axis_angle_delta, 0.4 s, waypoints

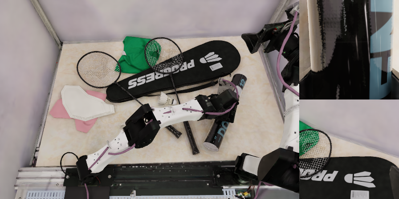R 391 -314 414, 90 43 -2, 43 -90 -1, 86. L 257 -283 44, 41 -55 -73, -44 -82 37, 63. Camera -158 20 953, 48 3 -88, 0 -100 -4

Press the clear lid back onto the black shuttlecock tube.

right position: 0.0 0.0 0.0; rotation: 0.02 0.20 0.98 0.1; gripper: 8.6
left position: -0.8 -1.1 -0.9; rotation: -0.66 0.29 -0.69 3.6; gripper: 2.2
